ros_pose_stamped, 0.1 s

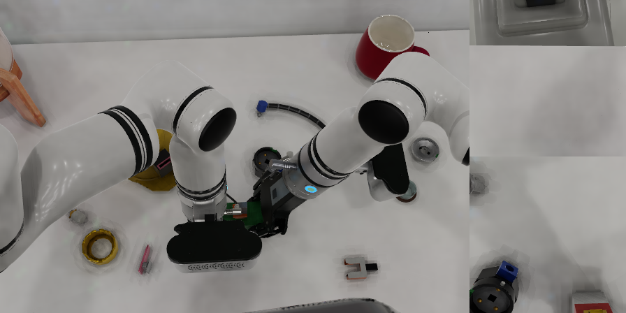R 336 -41 63, 2 38 -93, -100 7 0, 36. L 300 33 39, -14 1 -99, 7 100 0, 12. Camera 98 21 775, 43 -5 -90, -12 -99 0
right_pose: {position: {x: 0.3364, y: -0.0409, z: 0.0626}, orientation: {x: -0.668, y: 0.719, z: 0.132, w: 0.139}}
right_gripper: {position: 0.0359}
left_pose: {position: {x: 0.2995, y: 0.0332, z: 0.0390}, orientation: {x: -0.034, y: -0.997, z: -0.002, w: 0.070}}
left_gripper: {position: 0.0118}

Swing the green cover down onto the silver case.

right_pose: {position: {x: 0.3363, y: -0.0410, z: 0.0627}, orientation: {x: -0.668, y: 0.719, z: 0.132, w: 0.139}}
right_gripper: {position: 0.0243}
left_pose: {position: {x: 0.3019, y: 0.0337, z: 0.0388}, orientation: {x: -0.033, y: -0.997, z: -0.003, w: 0.069}}
left_gripper: {position: 0.0004}
